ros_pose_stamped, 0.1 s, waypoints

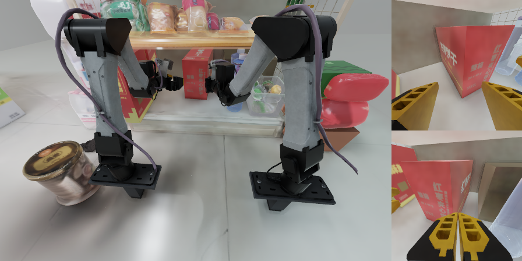R 464 -14 136, 96 25 -14, 26 -97 1, 0. L 486 171 131, 84 -52 -14, -53 -85 1, 74. Camera -233 -7 422, 74 9 -66, 10 -100 -2
right_pose: {position: {x: 0.4642, y: -0.0140, z: 0.1359}, orientation: {x: -0.747, y: -0.101, z: -0.651, w: 0.082}}
right_gripper: {position: 0.0000}
left_pose: {position: {x: 0.4865, y: 0.1711, z: 0.1313}, orientation: {x: 0.728, y: -0.204, z: 0.629, w: 0.182}}
left_gripper: {position: 0.0744}

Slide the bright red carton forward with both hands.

right_pose: {position: {x: 0.4647, y: -0.0140, z: 0.1359}, orientation: {x: -0.749, y: -0.100, z: -0.650, w: 0.084}}
left_pose: {position: {x: 0.4868, y: 0.1714, z: 0.1312}, orientation: {x: 0.726, y: -0.203, z: 0.631, w: 0.183}}
left_gripper: {position: 0.0126}
